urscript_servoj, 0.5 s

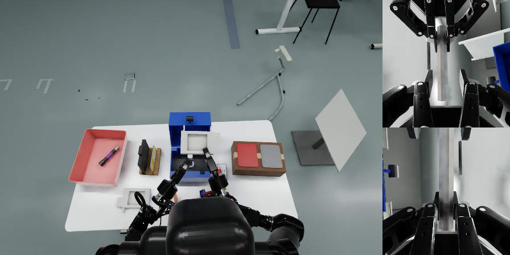R joints 20 -17 25 111 110 51 -18, 383 -59 333, 84 34 43, -45 -2 89, 19. L joints 9 1 -61 -114 -83 3 13, 345 16 309, 71 -62 32, 45 5 -89, 42. Camera 32 2 1157, 49 -1 -87, -3 -100 -1
servoj([0.3555, -0.2980, 0.4348, 1.9351, 1.9243, 0.8963, -0.3106]) # right
rq_move(199) # right
servoj([0.1565, 0.0218, -1.0596, -1.9867, -1.4465, 0.0493, 0.2274]) # left
rq_move(133) # left

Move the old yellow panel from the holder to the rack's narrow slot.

rq_move(254) # right
servoj([0.0357, 0.0157, -0.9891, -1.9463, -1.5021, -0.0310, 0.1757]) # left
rq_move(130) # left
